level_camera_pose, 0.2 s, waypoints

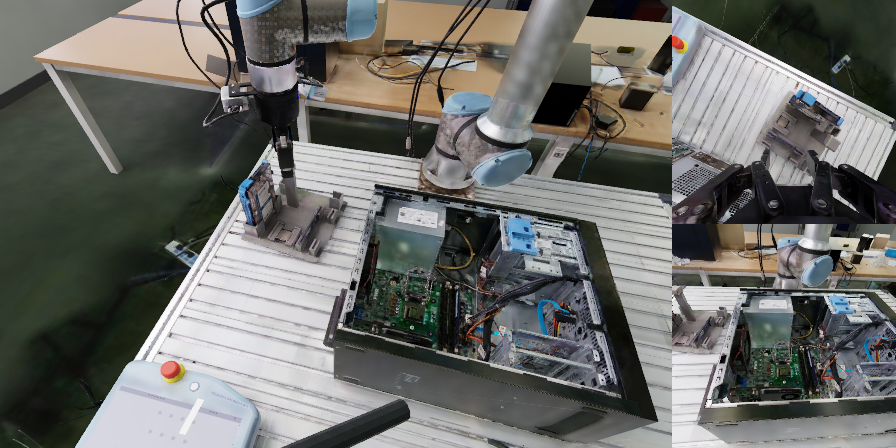R -102 437 551, -1 100 4, -20 -5 98, 56. Camera 674, 0 75 66, 100 0 0
R475609388499600504480495598056

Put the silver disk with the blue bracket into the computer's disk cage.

R454613400499600502435498576056
